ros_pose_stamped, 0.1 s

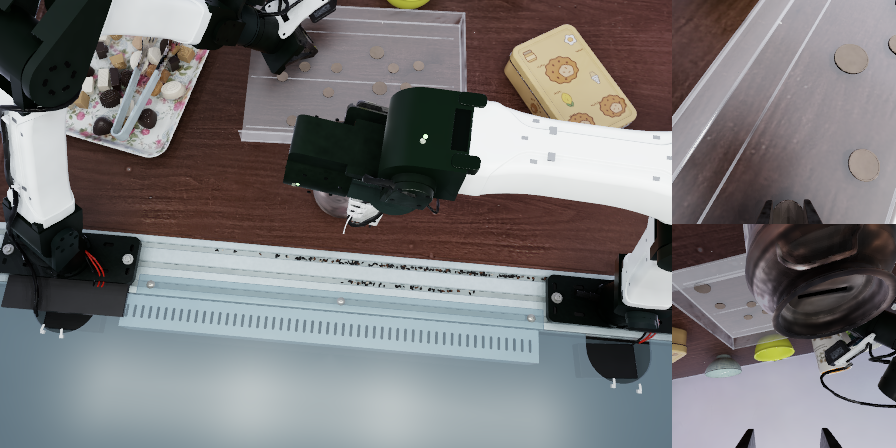R 149 -30 224, 70 5 -72, 10 98 16, 34. L 384 88 18, 32 -58 -75, -86 -51 2, 17. Camera -166 5 817, 30 1 -95, 9 -100 2
right_pose: {position: {x: 0.1488, y: -0.0304, z: 0.2237}, orientation: {x: 0.075, y: 0.924, z: 0.055, w: 0.372}}
right_gripper: {position: 0.0345}
left_pose: {position: {x: 0.3840, y: 0.0875, z: 0.0177}, orientation: {x: 0.813, y: -0.460, z: 0.304, w: 0.186}}
left_gripper: {position: 0.0168}

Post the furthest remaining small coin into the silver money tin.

right_pose: {position: {x: 0.1790, y: -0.1012, z: 0.2366}, orientation: {x: 0.265, y: 0.910, z: 0.100, w: 0.303}}
right_gripper: {position: 0.0346}
left_pose: {position: {x: 0.3490, y: 0.0962, z: 0.0876}, orientation: {x: 0.776, y: -0.546, z: 0.299, w: 0.103}}
left_gripper: {position: 0.0126}
